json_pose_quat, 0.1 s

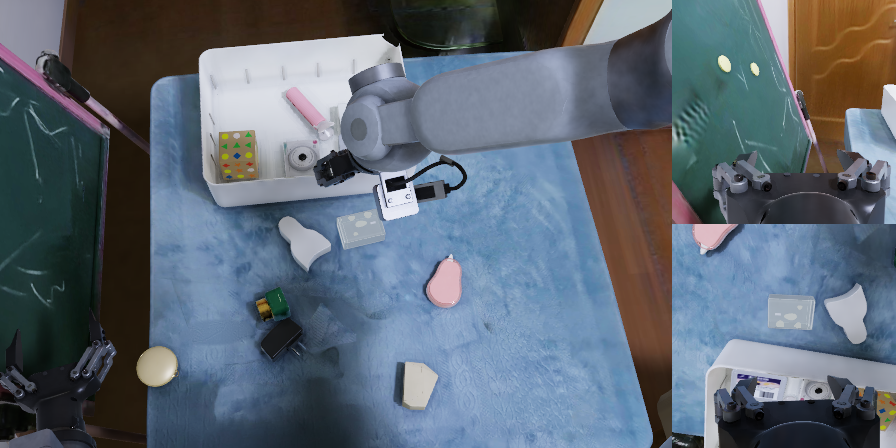R 571 -222 118, 35 -4 -94, 13 99 1, 80. L 535 219 132, 94 -13 -30, -14 -99 0, 90. Camera 127 22 1016, 39 -19 -90, -44 -90 0
{"right": {"position": [0.571, -0.222, 0.118], "rotation": [0.179, 0.066, 0.982, -0.008], "gripper": 0.080}, "left": {"position": [0.535, 0.219, 0.132], "rotation": [0.041, 0.804, -0.056, 0.590], "gripper": 0.090}}

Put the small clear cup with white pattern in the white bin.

{"right": {"position": [0.540, -0.216, 0.104], "rotation": [0.167, 0.082, 0.982, -0.011], "gripper": 0.083}}
